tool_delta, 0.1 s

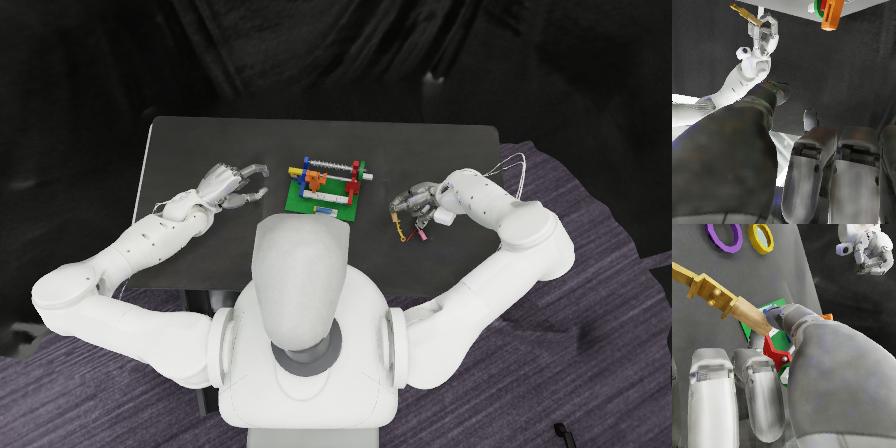R 177 1108 387, -85 31 -42, -12 -89 -43, 12, tips -35 -88 192, -34 -107 192, -17 -77 100, 3 -78 93, 23 -84 83. L -174 996 424, 85 47 24, 9 -57 81, 29, tips -45 76 198, -43 113 197, -20 75 101, 1 77 96, 18 80 85. Camera 1240, 1 95 30, 100 -1 0

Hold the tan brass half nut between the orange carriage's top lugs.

R496507503495497500488 L494500504502501505503t500501500i500500500r500500500l500500500
